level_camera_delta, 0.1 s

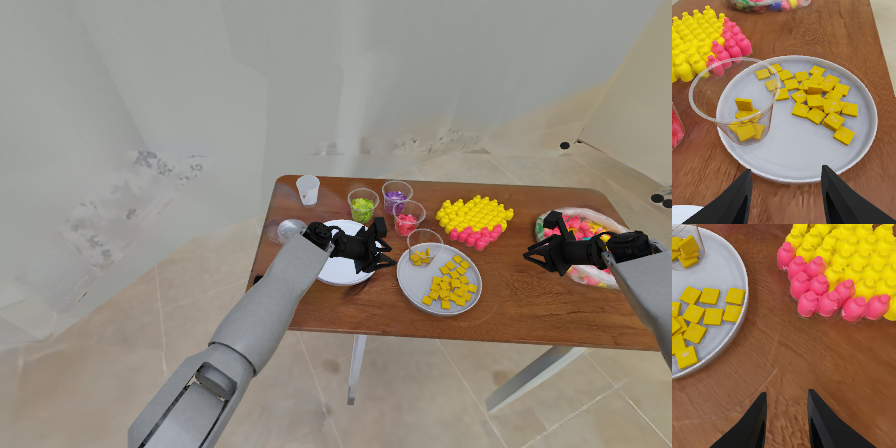R 507 694 508, -46 72 52, 75 1 66, 25. L 141 695 497, 89 45 10, 11 0 -99, 44. Base. Camera 819, 0 75 66, 100 0 0

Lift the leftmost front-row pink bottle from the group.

R500500500500500500501 L500500500500500500501 B509505502
